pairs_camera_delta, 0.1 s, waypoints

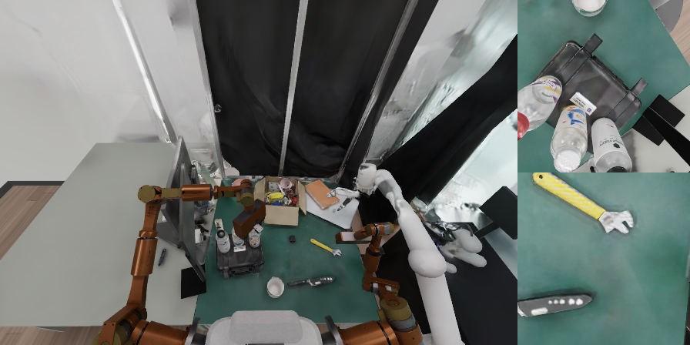R 469 375 1123, -1 48 88, 100 0 1, 84. L -27 279 928, 7 82 57, -62 48 -62, 84. Camera 1329, 0 -68 -74

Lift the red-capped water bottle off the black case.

R: position x=-2 y=+1 z=-1 rotation rx=+0.0 ry=-0.1 rz=+0.0 | L: position x=+8 y=-35 z=+67 rotation rx=+7.5 ry=-2.1 rz=+2.4
